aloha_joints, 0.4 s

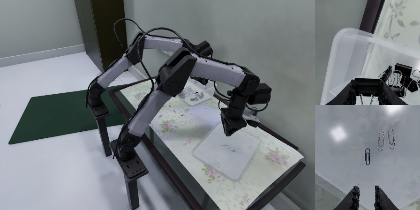R joints -23 123 105 -72 0 5, 380 -357 86, -1 1 -100, -47 -88 0, 17. L joints -22 141 131 -48 -3 54, 563 -22 103, 50 -16 -85, -85 -28 -45, 24. Camera -153 -679 631, 42 69 -59, 85 -52 0
[-0.389, 2.466, 2.291, -0.844, -0.044, 0.941, 0.25, -0.394, 2.146, 1.824, -1.260, 0.000, 0.083, 0.19]

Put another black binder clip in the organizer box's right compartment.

[-0.389, 2.565, 2.306, -0.837, -0.016, 0.967, 0.00, -0.394, 2.146, 1.824, -1.259, 0.000, 0.083, 0.19]
